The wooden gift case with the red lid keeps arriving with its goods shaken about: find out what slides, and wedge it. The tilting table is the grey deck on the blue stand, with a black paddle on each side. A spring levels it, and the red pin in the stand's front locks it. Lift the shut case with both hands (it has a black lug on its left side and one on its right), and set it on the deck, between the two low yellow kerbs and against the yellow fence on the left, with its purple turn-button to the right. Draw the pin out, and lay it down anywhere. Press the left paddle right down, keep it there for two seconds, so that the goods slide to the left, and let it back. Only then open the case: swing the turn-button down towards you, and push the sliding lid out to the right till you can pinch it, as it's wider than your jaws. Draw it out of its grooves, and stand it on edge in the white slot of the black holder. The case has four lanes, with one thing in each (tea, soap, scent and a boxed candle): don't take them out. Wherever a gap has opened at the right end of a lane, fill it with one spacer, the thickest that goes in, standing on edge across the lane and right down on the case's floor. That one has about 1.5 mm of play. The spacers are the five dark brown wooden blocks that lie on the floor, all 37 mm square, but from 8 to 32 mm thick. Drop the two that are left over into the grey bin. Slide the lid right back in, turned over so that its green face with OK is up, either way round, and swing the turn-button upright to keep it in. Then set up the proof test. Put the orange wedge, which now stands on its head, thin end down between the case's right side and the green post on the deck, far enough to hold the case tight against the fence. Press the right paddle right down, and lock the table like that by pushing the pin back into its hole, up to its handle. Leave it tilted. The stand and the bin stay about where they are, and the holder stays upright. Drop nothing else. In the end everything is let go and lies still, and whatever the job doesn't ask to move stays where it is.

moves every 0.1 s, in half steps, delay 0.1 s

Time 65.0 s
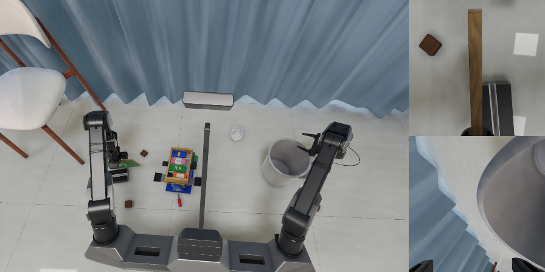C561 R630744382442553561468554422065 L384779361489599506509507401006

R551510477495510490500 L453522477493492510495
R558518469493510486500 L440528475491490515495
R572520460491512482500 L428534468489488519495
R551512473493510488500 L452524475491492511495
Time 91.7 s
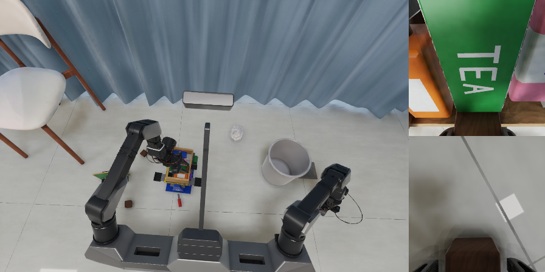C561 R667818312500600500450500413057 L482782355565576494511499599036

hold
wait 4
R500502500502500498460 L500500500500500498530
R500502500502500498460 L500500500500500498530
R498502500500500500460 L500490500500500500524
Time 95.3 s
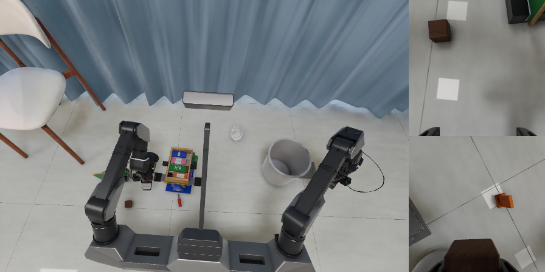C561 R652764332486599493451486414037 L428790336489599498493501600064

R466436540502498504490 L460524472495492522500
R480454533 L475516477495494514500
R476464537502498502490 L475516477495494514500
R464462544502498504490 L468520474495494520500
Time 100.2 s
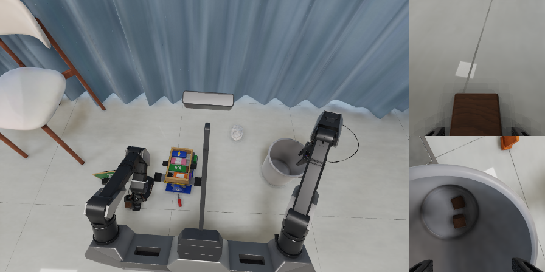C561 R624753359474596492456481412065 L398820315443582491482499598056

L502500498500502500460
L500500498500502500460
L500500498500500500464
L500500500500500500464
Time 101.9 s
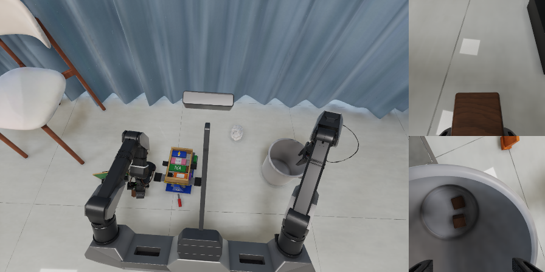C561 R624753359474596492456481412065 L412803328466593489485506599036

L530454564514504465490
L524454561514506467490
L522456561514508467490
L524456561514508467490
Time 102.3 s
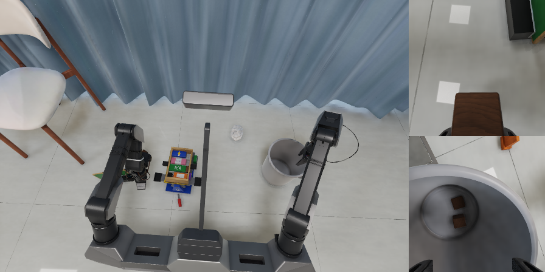C561 R624753359474596492456481412065 L420796339491600498491501600036

L524454563512510467490
L530452564508512465490
L534450566506510466490
L541448578506508466490
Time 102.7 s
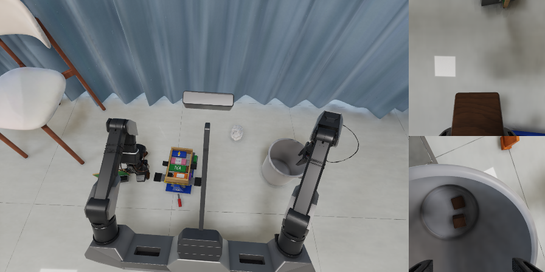C561 R624753359474596492456481412065 L427788348517598502500498600036

L549444577502510466490
L557440579498508466490
L565438578496506466490
L564446568496504470490
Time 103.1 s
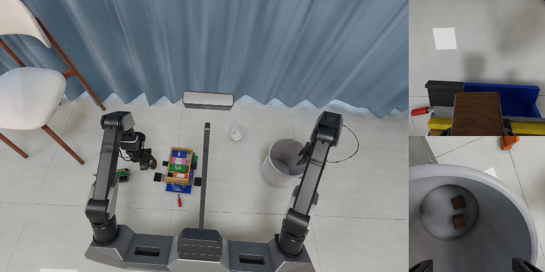C561 R624753359474596492456481412065 L437777360541591497505501600036

L563456554497504474490
L563462544495504476490
L540476528497502486490
L544484526499500486490
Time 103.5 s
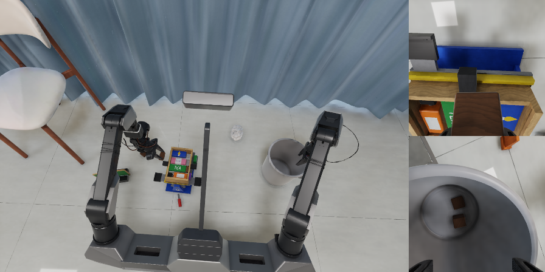C561 R624753359474596492456481412065 L448769370556582493507503600036

L559486523495500480490
L574484530495502476490
L549490519497502486490
L547504515499502488490
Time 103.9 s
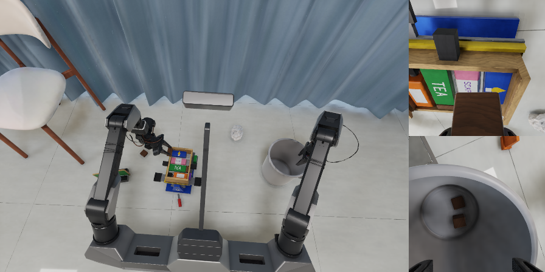C561 R624753359474596492456481412065 L459767375566575491508505600036

L561510513499502482490
L573512514501502480490
L552510507499502486490
L540512502501502488490
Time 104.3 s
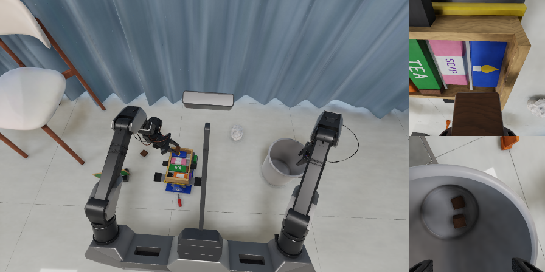C561 R624753359474596492456481412065 L469768378574567491509504599036

L536516502503500490490
L536516500503500490490
L532512496502502492490
L524508499500502494490
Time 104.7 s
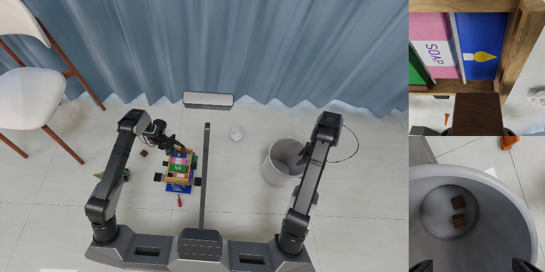C561 R624753359474596492456481412065 L476771378578562492510501600036

L522506501500500494490
L520504501502500494490
L518504499502502494490
L518504499
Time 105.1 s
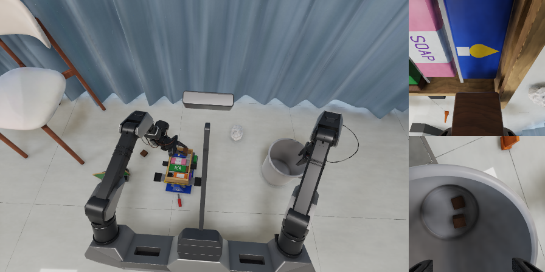C561 R624753359474596492456481412065 L479773378580560492510500600036

L518504501502500496490
L514500501
L508498500
L504496500
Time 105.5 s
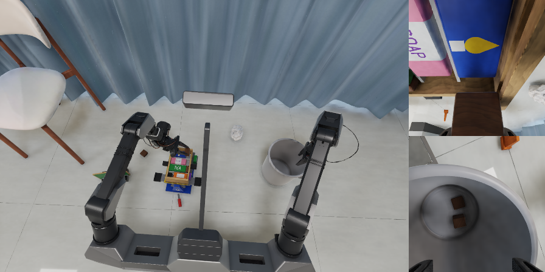C561 R624753359474596492456481412065 L481774378581558492510499599036

L504496500
L504496500
hold
hold
hold
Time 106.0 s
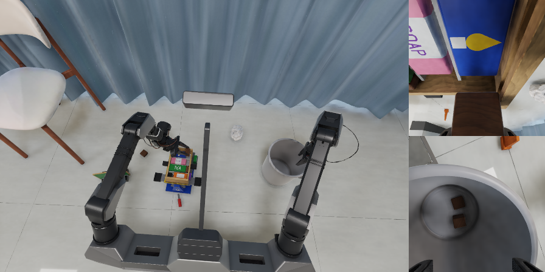C561 R624753359474596492456481412065 L482774378581558492510499599036

hold
L502508500500500498490
L504514500500502496490
L504514500
L500516500
L500516500
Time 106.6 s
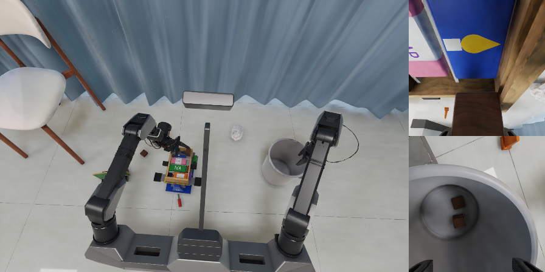C561 R624753359474596492456481412065 L482775378582556492511499599036

L500516500
L500516502
L500516502
L498512502
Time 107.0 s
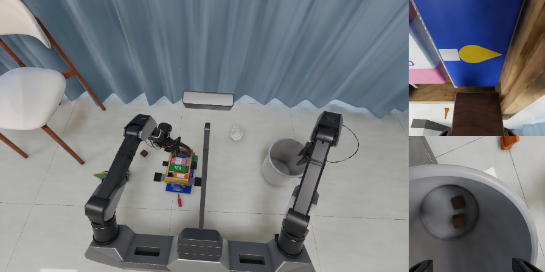C561 R624753359474596492456481412065 L483777378582556491511500599036

L498510502
L496508502
L494506502
L494506502
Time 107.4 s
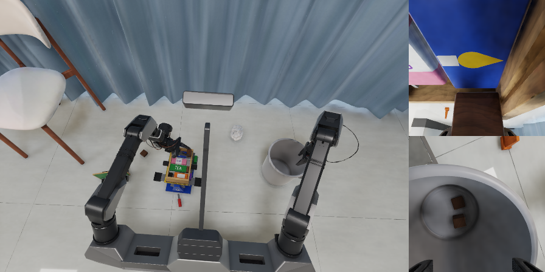C561 R624753359474596492456481412065 L483778378583555491511500599036

L496506502
L496506502
L496504502
L498502502
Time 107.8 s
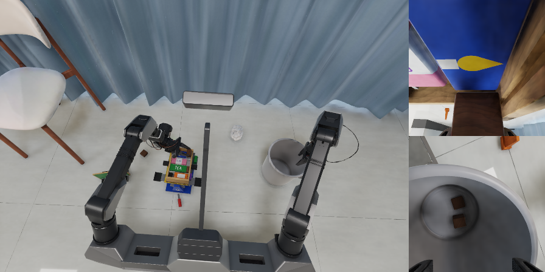C561 R624753359474596492456481412065 L483778378583556491511500599036

hold
hold
hold
hold
L500498500500500500529
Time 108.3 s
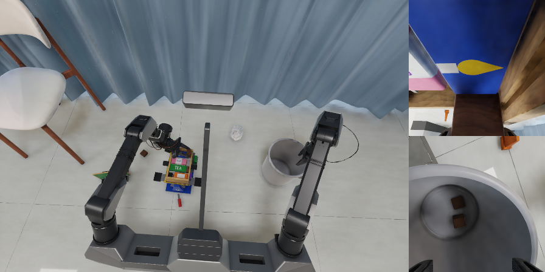C561 R624753359474596492456481412065 L483779378582557491511500599036

L500498500500500500529
L500500500500500500524
L500500500500500500506
hold
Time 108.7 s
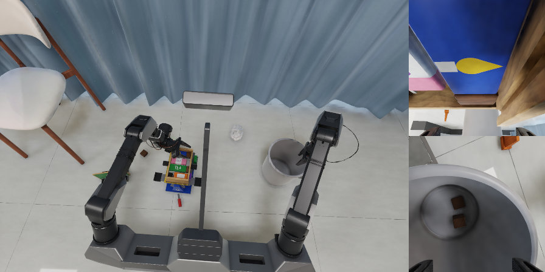C561 R624753359474596492456481412065 L483779378582557491511499599064

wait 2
L500490500
L500480498
L500462500
L498452498
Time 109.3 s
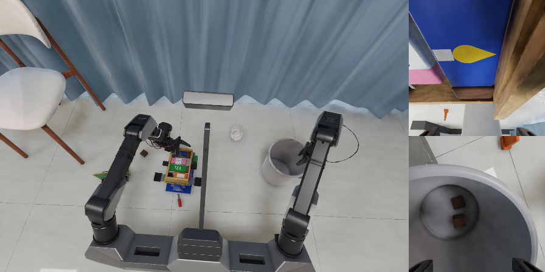C561 R624753359474596492456481412065 L483776379582557492511499599064

L472460506503502510500
L447474513507504520500
L429486514509504526500
L417496517510504527500
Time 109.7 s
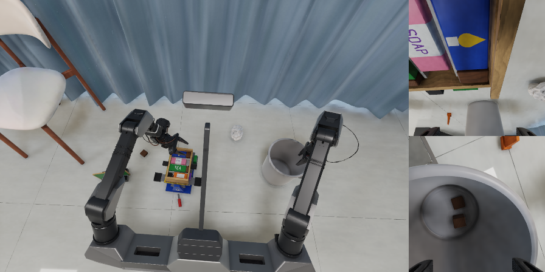C561 R624753359474596492456481412065 L477770380577563492514495599064

L435498512505502522500
L439510514507504524500
L433520514512508527500
L451516511507504520500
